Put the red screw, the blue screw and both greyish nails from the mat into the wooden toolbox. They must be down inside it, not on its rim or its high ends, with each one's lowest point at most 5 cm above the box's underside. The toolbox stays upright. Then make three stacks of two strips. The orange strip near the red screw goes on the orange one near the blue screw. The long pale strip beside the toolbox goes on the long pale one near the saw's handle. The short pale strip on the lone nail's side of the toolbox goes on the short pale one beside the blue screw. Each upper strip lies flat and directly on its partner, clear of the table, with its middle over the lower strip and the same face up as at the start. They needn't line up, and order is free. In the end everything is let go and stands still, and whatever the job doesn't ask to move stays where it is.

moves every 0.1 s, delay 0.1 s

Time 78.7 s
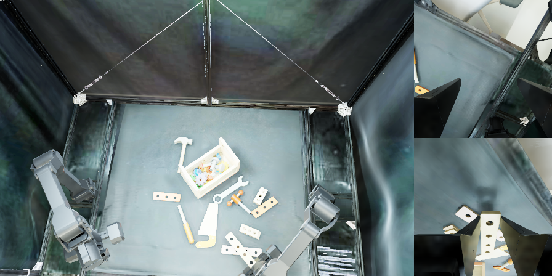C568 R526834263479596521423497436025 L399796274508599489408503461084

R501510499
R501509499
R501508499
R501506500
R500504500
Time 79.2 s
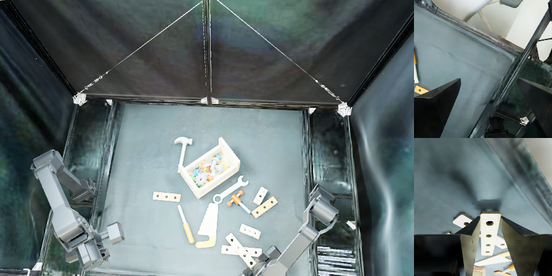C568 R527838263479596521423497436025 L399796274508599489408503461084

R500502500501500500515
R500501499501500500515
R500500499500500500509
hold
hold
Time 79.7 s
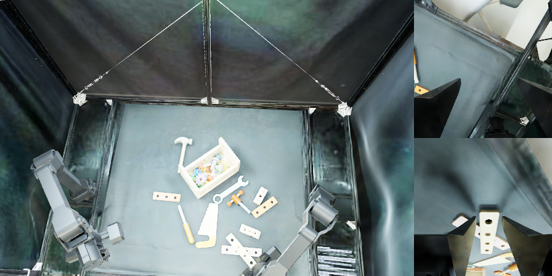C568 R527838263479595522423498436038 L399796274508599489408503461084

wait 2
R500497500
R500492500
R500488499499504502500
R500488500498507502500
R499488499497511503512
R499488500497513503512
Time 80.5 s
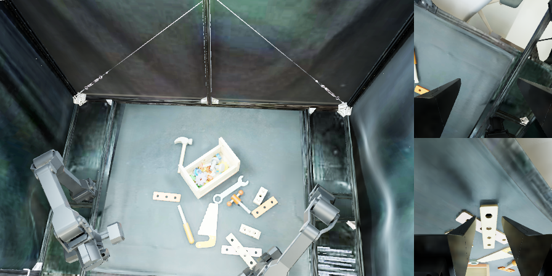C568 R527834263479595522418495443046 L399796274508599489408503461084

R500488500497514503505
R500488500497515503500
R500493500498509502500
R499497500499503501500
hold
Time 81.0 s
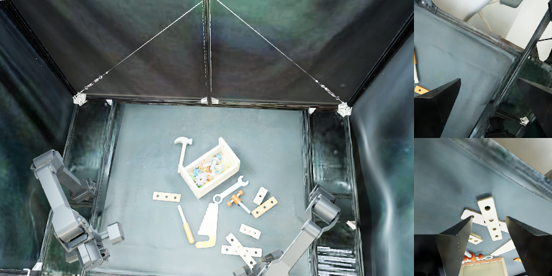C568 R527830263479595522409489459051 L399796274508599489408503461084

hold
hold
R496500499499502501500
R486501498496508502500
R471502498491516505500
R456502499487524507500
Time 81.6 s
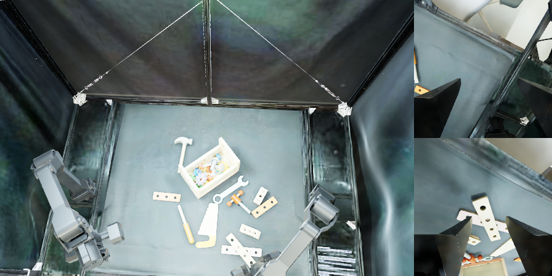C568 R521830263478596519406484469051 L399796274508599489408503461084

R442503502484531509500
R430502507481536511500
R420501516479540512500
R413500526477543513500
R410498538476544514500
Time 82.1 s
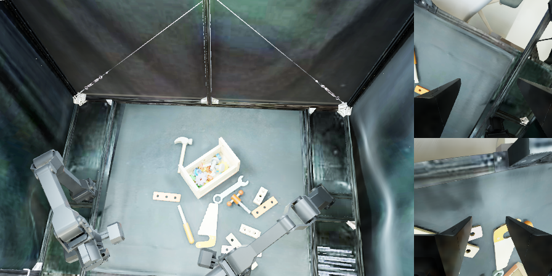C568 R487832270466594506414467539051 L399796274508599489408503461084

R410497550476544515500
R413494561476543516500
R421493568476540516500
R431492573477537516500
R442491573479533515500
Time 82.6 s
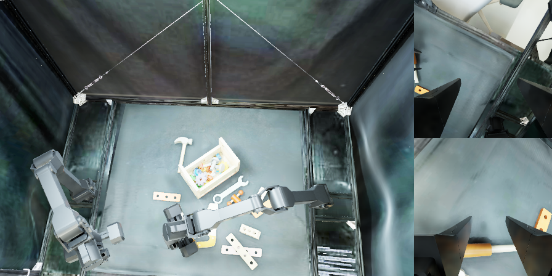C568 R447832301444583504475478594051 L399796274508599489408503461084

R454491569482528513500
R465493559486522512500
R476495545489516509500
R487496527494509505500
R495497510498503502500
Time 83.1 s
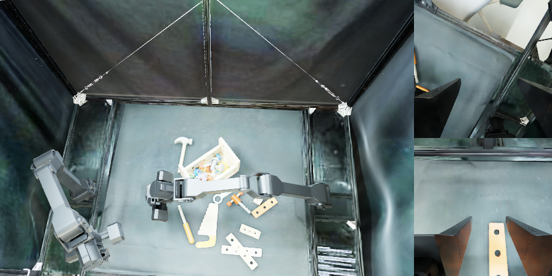C568 R432830328432573510514499599051 L399796274508599489408503461084

hold
hold
hold
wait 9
R502504502500500499500
R504507504499500497500
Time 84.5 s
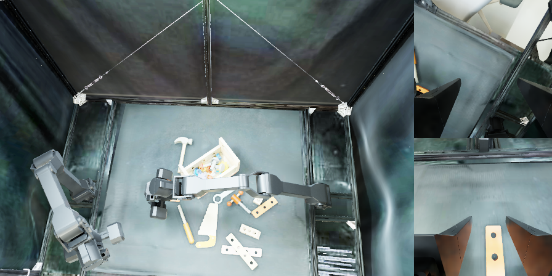C568 R432830327432573510513499599051 L399796274508599489408503461084

R505511505500500496500
R504511505500500496500
R503511504500500496500
R503512503500500496500
R502512503500500497500
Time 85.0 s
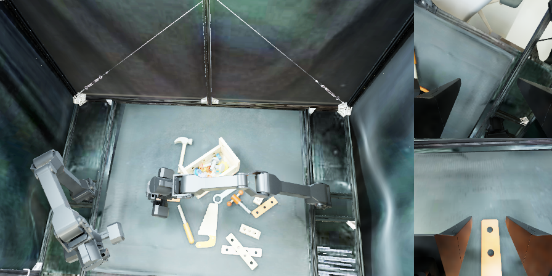C568 R434835330437577510513498599051 L399796274508599489408503461084

R501511501500500497500
R501510501
R500509501
R500509500
R500507500
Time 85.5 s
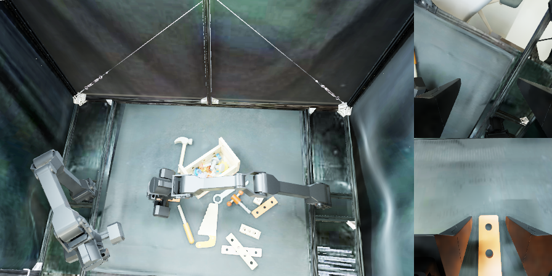C568 R435840330440579510513498599051 L399796274508599489408503461084

R500504500
R500502501
R500501500500500500494
R500501500500500500494
R500501500500500500488
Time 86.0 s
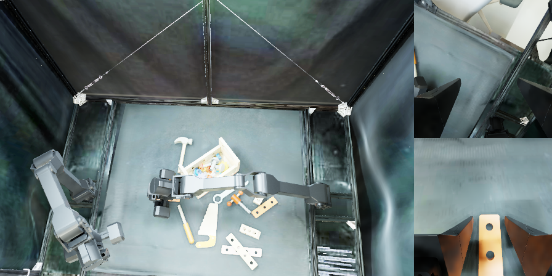C568 R435841330439579509513498599041 L399796274508599489408503461084

R501501501500500500488
R501501500500500500488
R500500502500500500488
R500500500500500499494
R500500501500500500488
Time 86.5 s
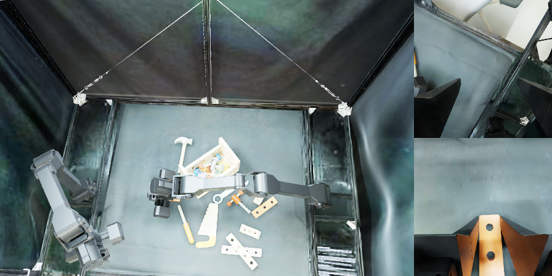C568 R435841330439579509513499599027 L399796274508599489408503461084

R500501499500500500488
R500500500500500500494
R500499501500500500488
R500500500500500500494
R500501500500500500494
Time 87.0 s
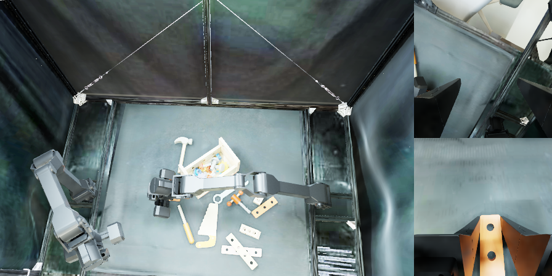C568 R435841330439579509513498599026 L399796274508599489408503461084

R500497500500500500494
R500493500500500500504
R498489500500500502500
R496485500500500505500
R494486501500500506500
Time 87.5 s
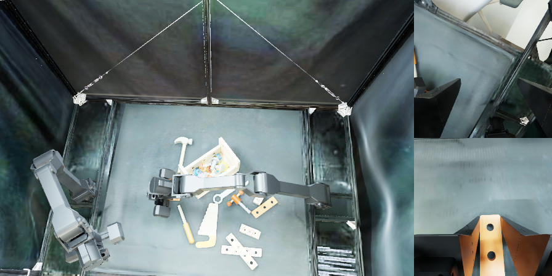C568 R434838330438578509513499599027 L399796274508599489408503461084

R492487501500500506500
R490489501500500506500
R489488501501500507500
R491491500500500505500
R495496501
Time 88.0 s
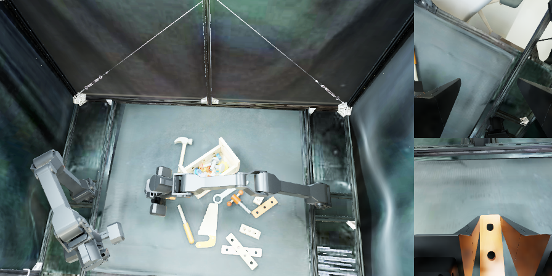C568 R430834331431571510513499599027 L399796274508599489408503461084

R496495500500500502500
R496496501
R496498500500500502500
R496496501
R497496500
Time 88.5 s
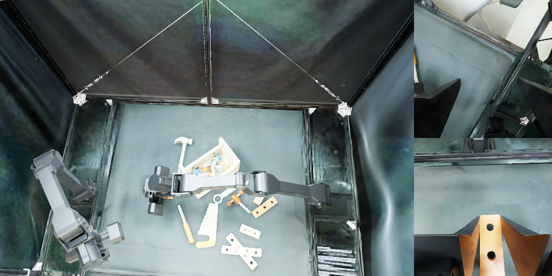C568 R428833331429570510513499599027 L399796274508599489408503461084

R498497500
hold
R500498499
R499497498
hold
R499498500
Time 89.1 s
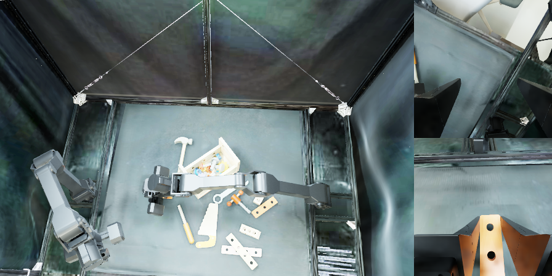C568 R427833331429570510513499599027 L399796274508599489408503461084

hold
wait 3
R502498497
R506497489497502498500
R512493479493505496500
R518488468490507494500
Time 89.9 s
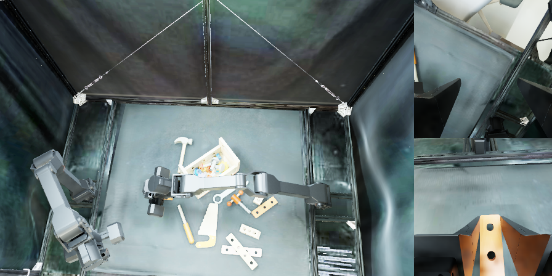C568 R430831327431572509516503599027 L399796274508599489408503461084

R525484462489509492500
R531481459488511490500
R537480457488513489500
R542477458489514490500
R545476461491514490500
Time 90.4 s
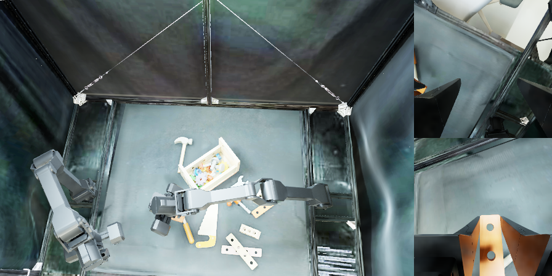C568 R446821306445583508538517591027 L399796274508599489408503461084

R547477466492515490500
R545478470493514491500
R542480475495513493500
R536484482497511494500
R528487488498508495500
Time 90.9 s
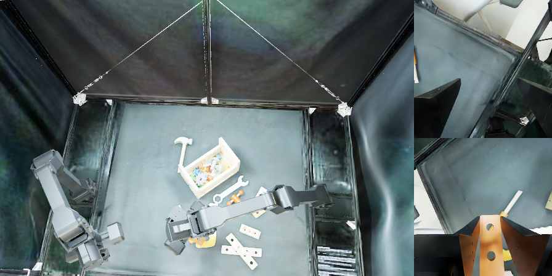C568 R467809291458590511560518578027 L399796274508599489408503461084

R517492494499505497500
R507496498
hold
hold
hold
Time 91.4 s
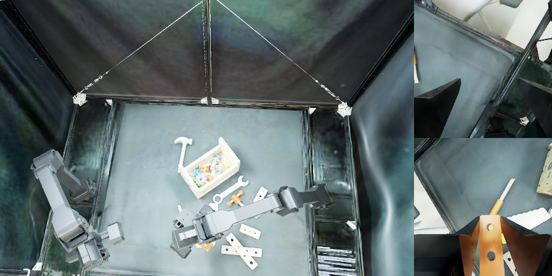C568 R471807290461591512564517575027 L399796274508599489408503461084

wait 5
R501500500
R504503502499503499500
R508505505498506497500
R514508508498510496500
R518510511498513495500
R523512514497516493500
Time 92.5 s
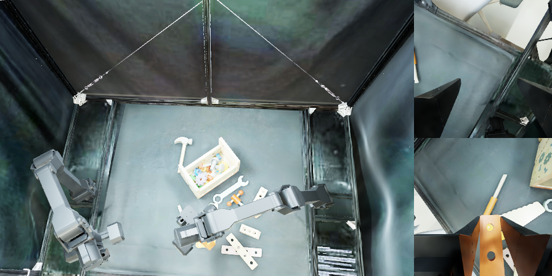C568 R476810292467593515573515566027 L399796274508599489408503461084

R527513515497519492500
R531514517498521492500
R535516519499523492500
R539516521500525492500
R543516521500526491500
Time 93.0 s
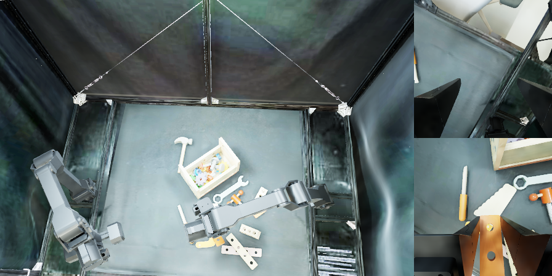C568 R493816300487597522594505534027 L399796274508599489408503461084

R546514522502527491500
R548514522503528492500
R550513522504529492500
R551512522506529493500
R552511521507528493500
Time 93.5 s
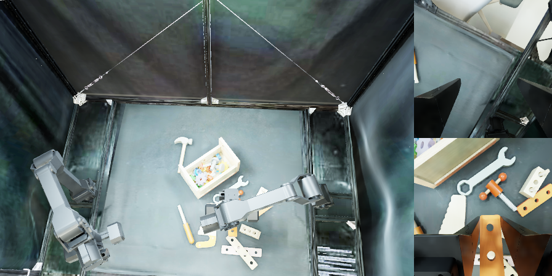C568 R516821310512595529599492486027 L399796274508599489408503461084

R551509520508527494500
R550508519509526494500
R549506518510524494500
R547505516510522495500
R544504516510521496500
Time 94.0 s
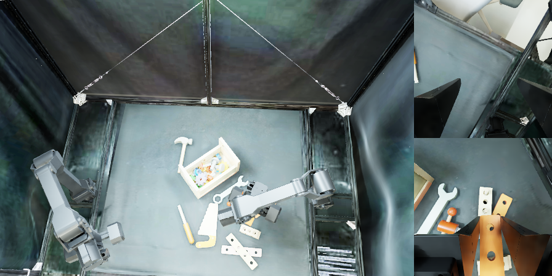C568 R540824319534587534583489445027 L399796274508599489408503461084

R539503514510519497500
R535502512509516497500
R530501510508513497500
R524501508507510498500
R518501505505507499500
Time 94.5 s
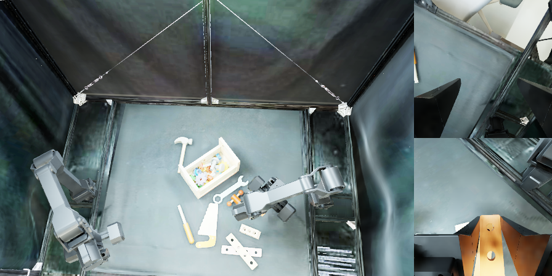C568 R556825324548580537565496424027 L399796274508599489408503461084

R511501503503504500500
R504500501
hold
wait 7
R500505500500501499500
R500510500
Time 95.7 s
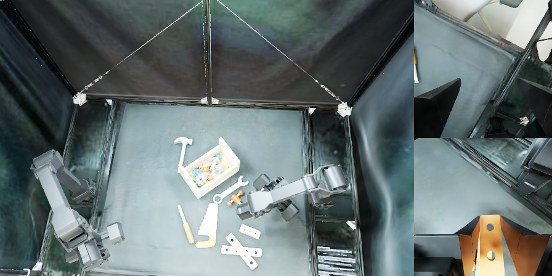C568 R559826325549579537563498422027 L399796274508599489408503461084

R501513501
R500512501
R500512500501501499500
R500512500
R501512500
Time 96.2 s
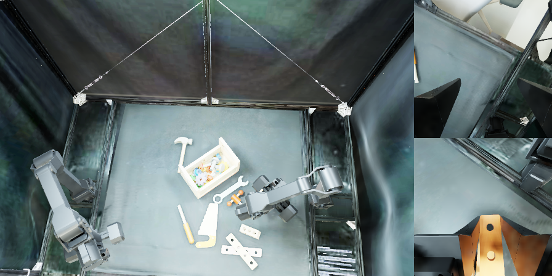C568 R559832325550578537561498421027 L399796274508599489408503461084

R501512500
R500511500
R500510500
R500509500
R500507500
